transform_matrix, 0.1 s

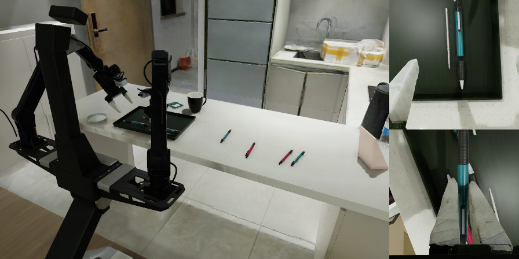R 389 -23 61, 18 44 -88, 97 -22 9, 10. L 386 142 108, 8 -65 -75, -100 -6 -5, 97. Camera -577 -764 662, 78 41 -48, 47 -88 0
right matrix: 0.158 0.971 0.179 0.389 0.872 -0.222 0.436 -0.023 0.463 0.088 -0.882 0.061; gripper: 0.010
left matrix: 0.017 -0.997 0.079 0.386 -0.755 -0.064 -0.653 0.142 0.656 -0.049 -0.753 0.108; gripper: 0.097

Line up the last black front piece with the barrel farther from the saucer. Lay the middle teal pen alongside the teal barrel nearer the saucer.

right matrix: 0.077 0.986 0.148 0.383 0.881 -0.137 0.452 0.015 0.466 0.095 -0.880 0.056; gripper: 0.004
left matrix: 0.029 -0.996 0.081 0.382 -0.725 -0.077 -0.684 0.179 0.688 -0.040 -0.725 0.117; gripper: 0.099
